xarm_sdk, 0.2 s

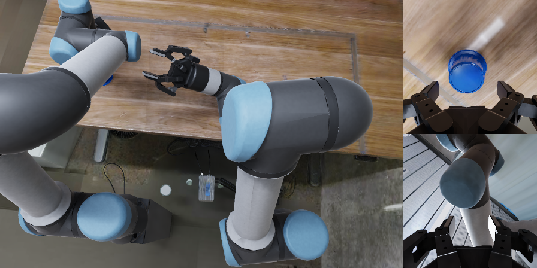R 381 168 319, -10 83 56, -75 31 -58, 49. L 495 419 74, -9 11 -99, -71 -71 -1, 85. Camera -11 17 969, 31 1 -95, 9 -100 1
right.set_servo_cartesian([381.3, 168.3, 319.1, -46.3, 36.3, 36.1])
right.set_gripper_position(492)
left.set_servo_cartesian([495.3, 418.8, 73.7, -179.4, 8.2, -44.9])
left.set_gripper_position(847)

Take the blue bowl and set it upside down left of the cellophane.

right.set_gripper_position(494)
left.set_servo_cartesian([497.0, 418.8, 79.1, -179.1, 7.9, -44.8])
left.set_gripper_position(845)
